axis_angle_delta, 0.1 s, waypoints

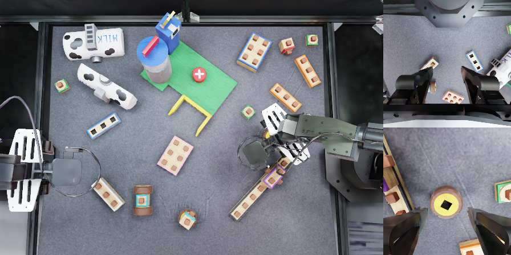R 75 -235 47, 1 1 -100, 85 52 1, 53. L -7 305 192, 0 -1 -100, 100 -1 0, 53. Camera 2 -9 844, 12 0 -99, 0 -100 0

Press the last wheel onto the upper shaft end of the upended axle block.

right position: 0.0 -0.3 -0.7; rotation: -0.87 0.31 0.37 0.6; gripper: 5.4
left rotation: 0.51 0.85 -0.13 0.2; gripper: 5.4
